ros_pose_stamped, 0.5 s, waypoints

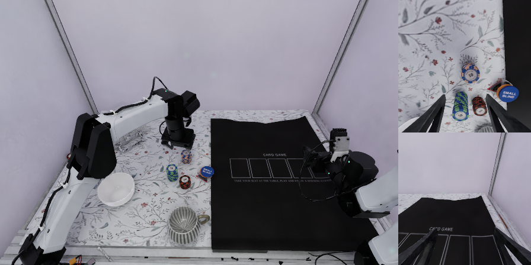R 378 -397 129, 99 7 -14, 6 -100 -2, 95. L 409 92 91, 16 -4 -99, -23 -97 0, 66. Camera -153 1 680, 74 3 -67, 2 -100 -2
right_pose: {position: {x: 0.3777, y: -0.3972, z: 0.1288}, orientation: {x: -0.755, y: -0.020, z: -0.655, w: 0.027}}
right_gripper: {position: 0.0946}
left_pose: {position: {x: 0.4089, y: 0.0923, z: 0.0907}, orientation: {x: 0.990, y: -0.116, z: 0.084, w: 0.011}}
left_gripper: {position: 0.0660}

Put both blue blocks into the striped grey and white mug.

right_pose: {position: {x: 0.3777, y: -0.3972, z: 0.1289}, orientation: {x: -0.755, y: -0.020, z: -0.655, w: 0.027}}
left_pose: {position: {x: 0.4044, y: 0.0917, z: 0.0889}, orientation: {x: 0.991, y: -0.116, z: 0.072, w: 0.009}}
